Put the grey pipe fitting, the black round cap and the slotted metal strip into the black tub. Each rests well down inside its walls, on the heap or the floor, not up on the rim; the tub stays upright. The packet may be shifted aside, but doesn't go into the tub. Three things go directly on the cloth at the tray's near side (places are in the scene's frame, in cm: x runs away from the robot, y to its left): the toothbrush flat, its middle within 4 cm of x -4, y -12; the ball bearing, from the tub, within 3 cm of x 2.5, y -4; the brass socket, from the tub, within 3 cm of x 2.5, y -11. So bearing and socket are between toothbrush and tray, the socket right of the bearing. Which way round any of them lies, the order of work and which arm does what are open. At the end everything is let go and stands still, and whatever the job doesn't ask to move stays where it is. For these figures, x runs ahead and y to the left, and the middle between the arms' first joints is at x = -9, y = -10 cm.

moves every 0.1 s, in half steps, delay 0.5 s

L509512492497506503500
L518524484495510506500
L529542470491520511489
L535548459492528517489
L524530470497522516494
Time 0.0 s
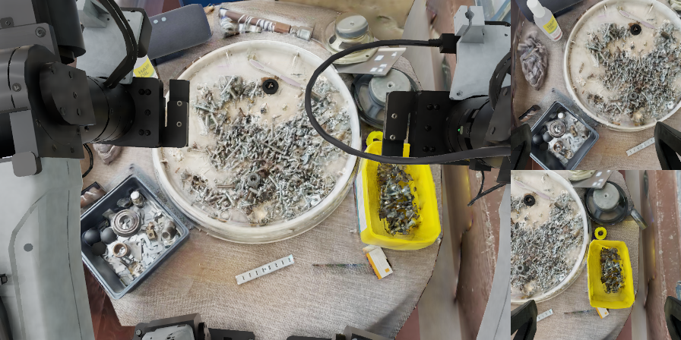C569 R549603297504588547600499493098 L465603303505587548600499491098

L524532470497524516489
L528540469496528517490
L526540467495526516495
L526542467495528516490
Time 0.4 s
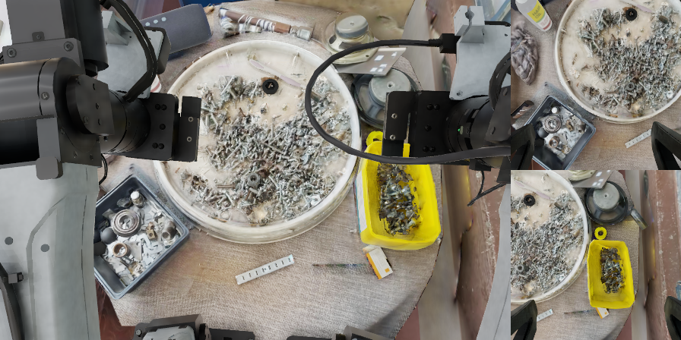C569 R549603297504588547600499493098 L471611298507591541598501481088

L529546467495530516490
L527542470495526516495
L527544470493528515490
L529548467493530515490
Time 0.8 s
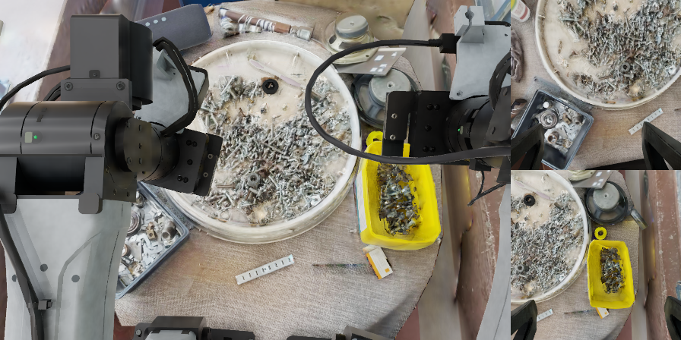C569 R549603297504588547600499493098 L476618292506593535594506467076

L527542470496526512495
L527542470496528512490
L531546468494530511490
L527542470494526511495
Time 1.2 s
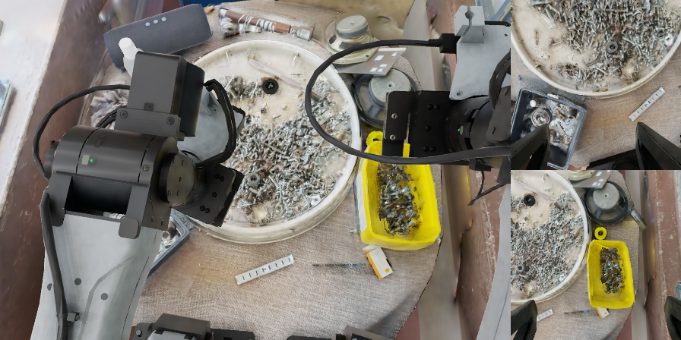C569 R549603297504588547600499493098 L481625287505596529588510454064

L527548470492526509491
L528552471491528511491
L527552473490526510500
L527556473488528508494
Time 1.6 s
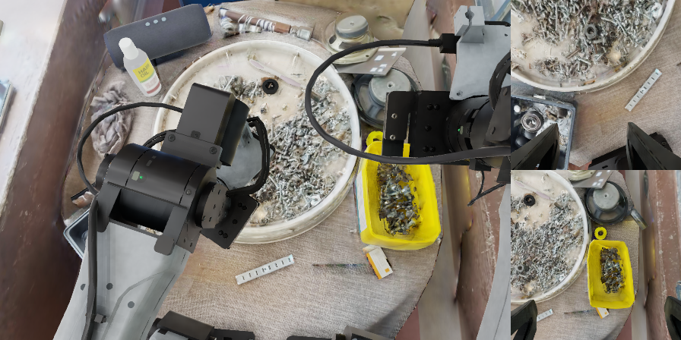C569 R549603297504588547600499493098 L486634280503598522578511439050

L528564471488532508494
L524554473489528507500
L521556474489530504500
L523558475489530501500
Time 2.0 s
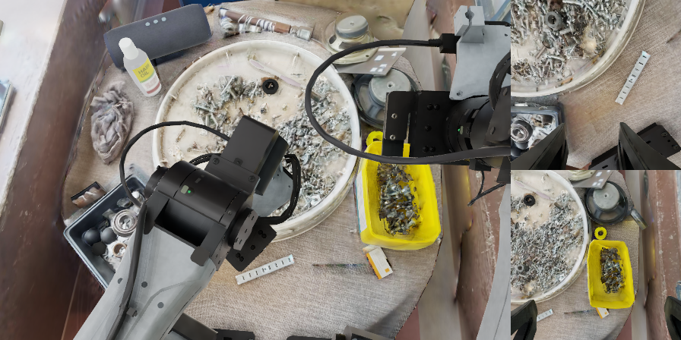C569 R549603297504588547600499493098 L491643274501599515567510427042

L520558475487530503500
L520550478486528502500
L519542482490524500500
L518536484491522498500
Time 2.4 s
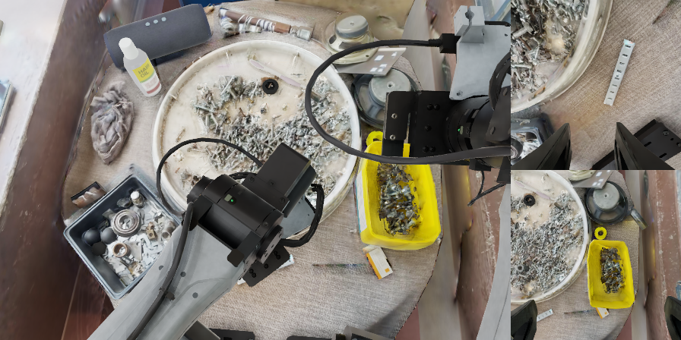C569 R549603297504588547600499493098 L495653270499600508554508416036

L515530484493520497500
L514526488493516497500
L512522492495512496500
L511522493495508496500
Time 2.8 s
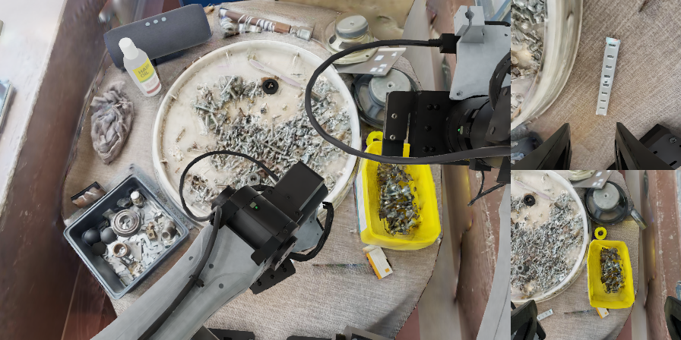C569 R549603297504588547600499493098 L497661267497600503543504410036

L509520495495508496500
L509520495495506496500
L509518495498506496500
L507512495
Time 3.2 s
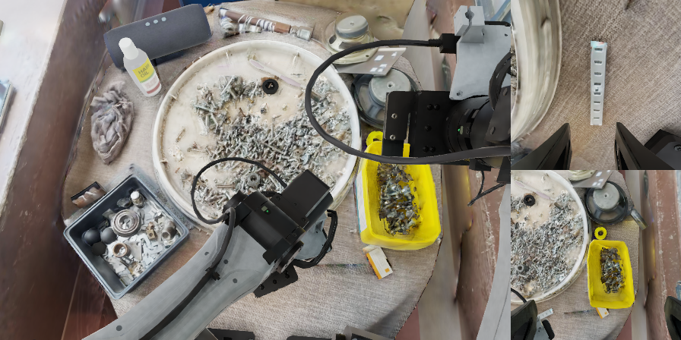C569 R549603297504588547600499493098 L499665266497600501537502407036

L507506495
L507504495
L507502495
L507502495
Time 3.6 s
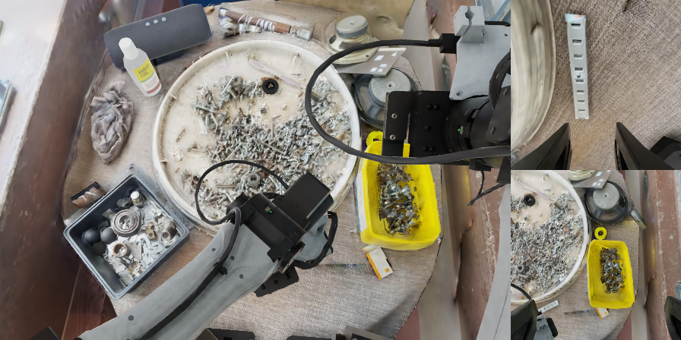C569 R549603297504588547600499493098 L499668266498600501535501406036

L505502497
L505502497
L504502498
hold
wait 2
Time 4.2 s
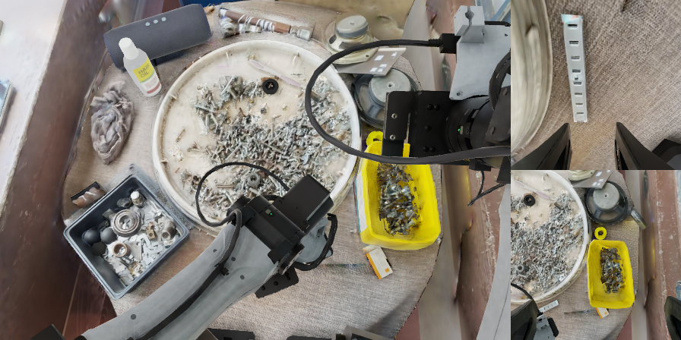C569 R549603297504588547600499493098 L500669266499600500534501406036

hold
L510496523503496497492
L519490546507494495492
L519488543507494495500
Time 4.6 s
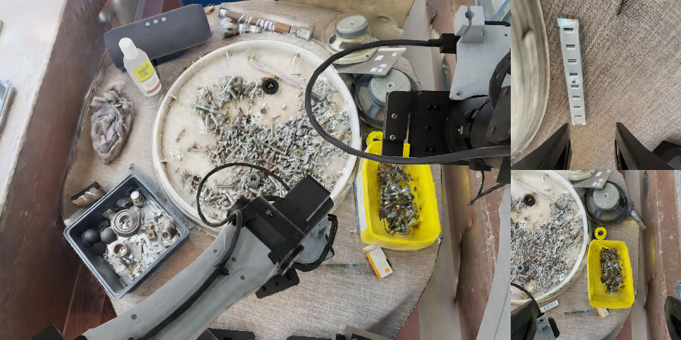C569 R549603297504588547600499493098 L500669266500600500533500406036

L510502536504494498500
L498516522500494500500
L493522515497494503500
L491526508
L491528505
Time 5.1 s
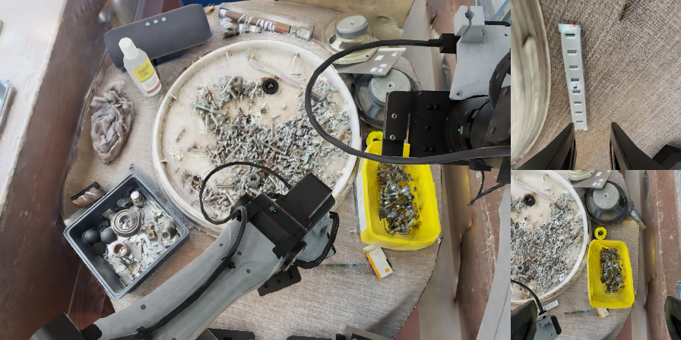C569 R549603297504588547600499493098 L502670268500600500534500406029

L489524504
L492520504
L492518504
L493518502499498502500
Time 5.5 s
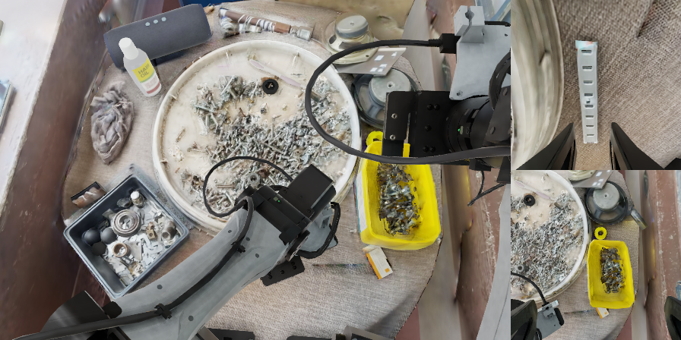C569 R549603297504588547600499493098 L502673270500600500534500406029

L493512502
L496512502
L496512502
L494510501
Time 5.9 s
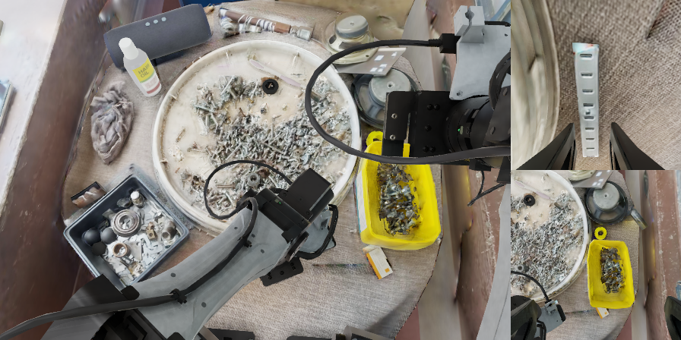C569 R549603297504588547600499493098 L502677270500600500534500406029

L496504499
L494504501
L494504501
L494504501
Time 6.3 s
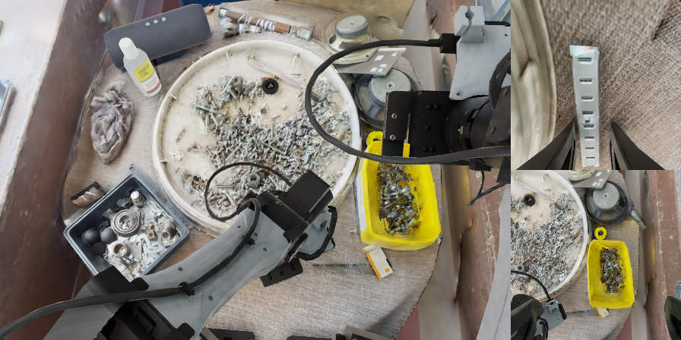C569 R549603297504588547600499493098 L502679270500600500534500406029

L494506501
L496504499
L496504499
L496504499
L496504499
L496504499
L496504499
L496504499
L496504499499498502478
L496504499499498502478
L494504498499498502492
L494504498499498502493
L494504498499498502493
L494504498
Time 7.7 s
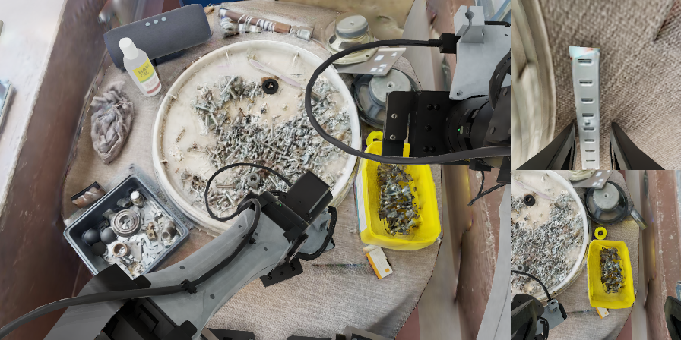C569 R549603297504588547600499493098 L502679271500600500534500406016

L504478508503500497490
L512454517507500495490
L509430520508500493490
L511410527512500492490
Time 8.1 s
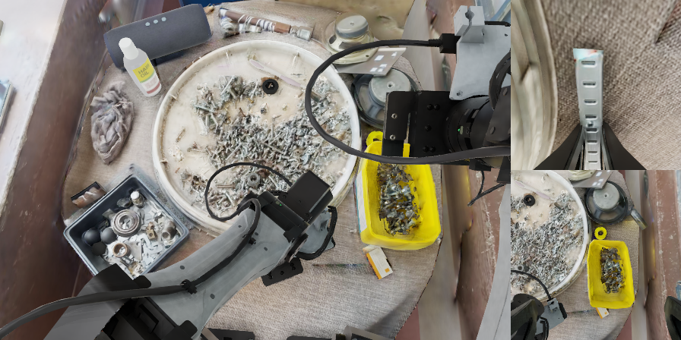C569 R549603297504588547600499493098 L502679271500600500534500406015

L505408529513500490490
L492416522511502493490
L485430516507502495490
L486440517507504495490
L497454520509504495490
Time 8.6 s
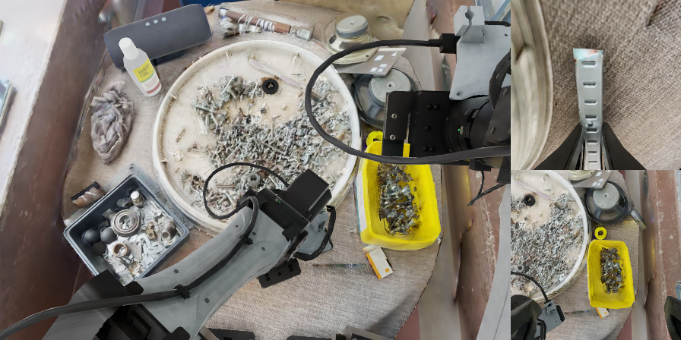C569 R549603297504588547600499493098 L501674269498600498535498406015

L507462521511504493490
L511468519511504493490
L511468519511504493490
L512468520511502493490
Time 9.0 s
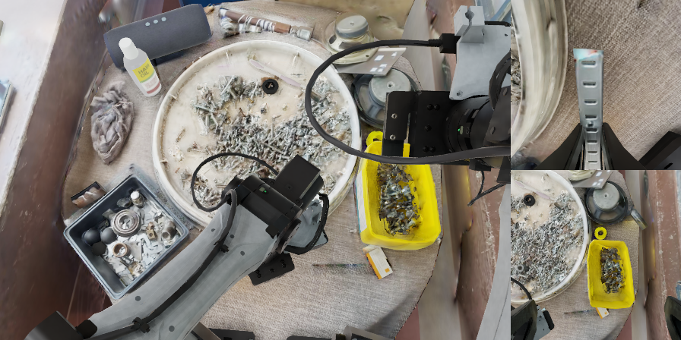C569 R549603297504588547600499493098 L496665269497600495537497407015

L512468520511502493490
L509476518509502495490
L504488508
L500496503
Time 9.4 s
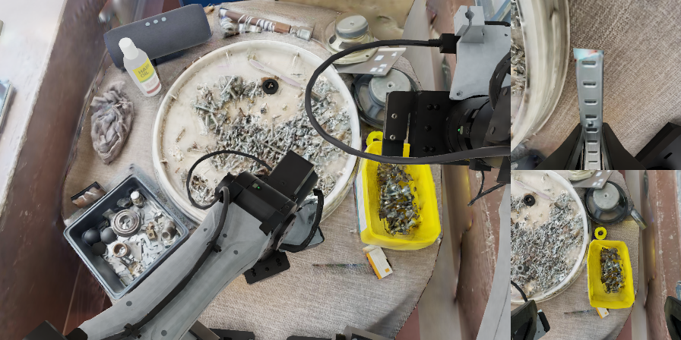C569 R549603297504588547600499493098 L496665269497600495536497407015

hold
hold
hold
hold
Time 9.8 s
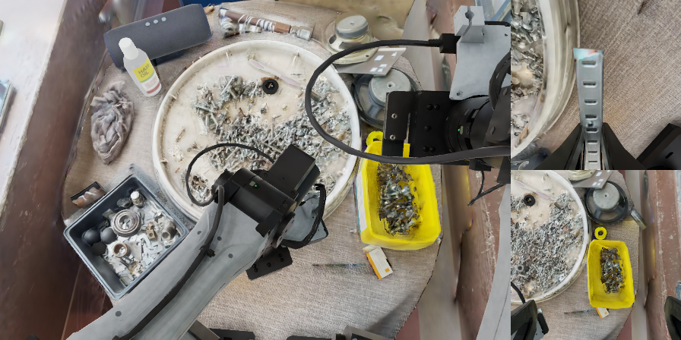C569 R549603297504588547600499493098 L497661271500600500535500406015

hold
L476508491497494503490
L454514481493488505490
L428514481492476504490
L412514478491470505490
L430512482492478504490
L431510483493478502490
L424510483492476501490
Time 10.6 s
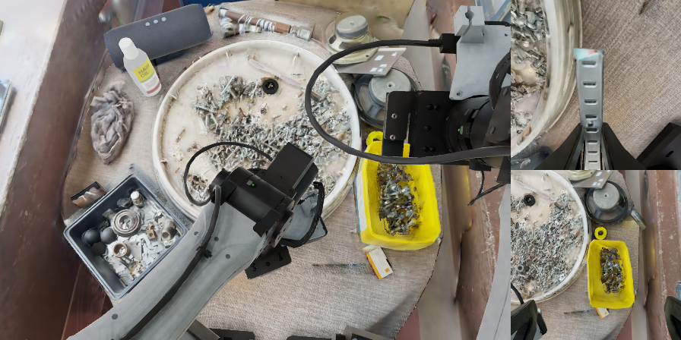C569 R549603297504588547600499493098 L494660272500600500540500408015

L427512482492476501490
L431506490494480501490
L430502498496478499490
L431496503496478499490
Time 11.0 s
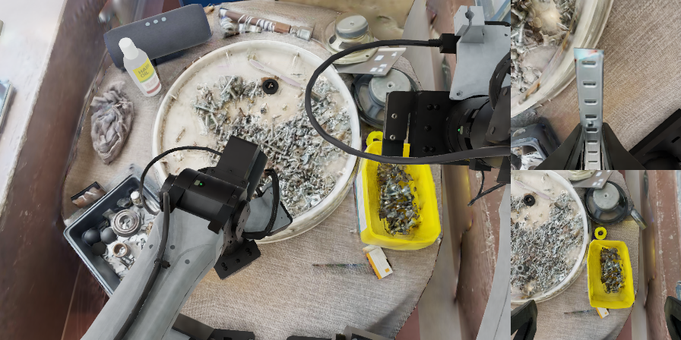C569 R549603297504588547600499493098 L483659272500600500554500416015

L427496508498478499490
L424498511500478500490
L427504508500478500490
L437510505500482500490
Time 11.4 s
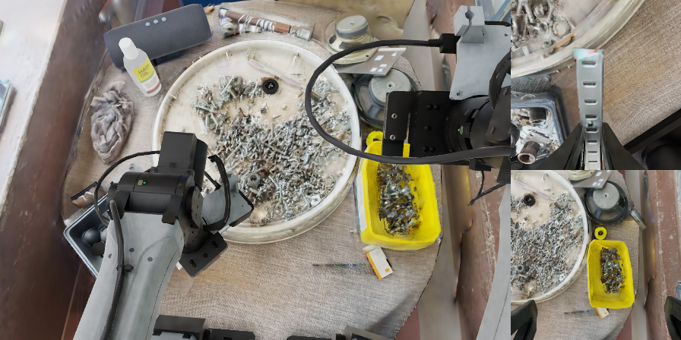C569 R549603297504588547600499493098 L470659272500600499569499428015

L448514507500484500490
L458516505500488500490
L466516504500488500490
L471514505500490500490
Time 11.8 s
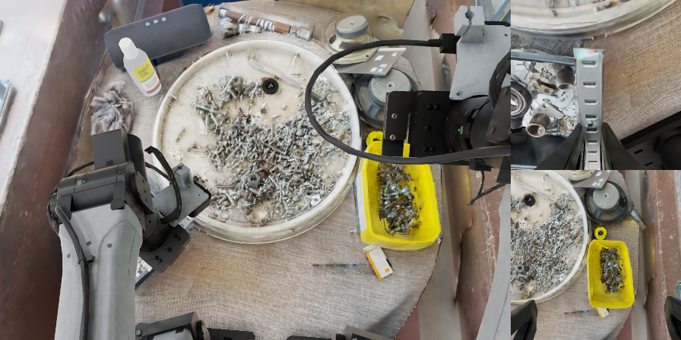C569 R549603297504588547600499493098 L457657272501600498581498441015

L482512503
L487514503
L492518504
L493524502500498500490
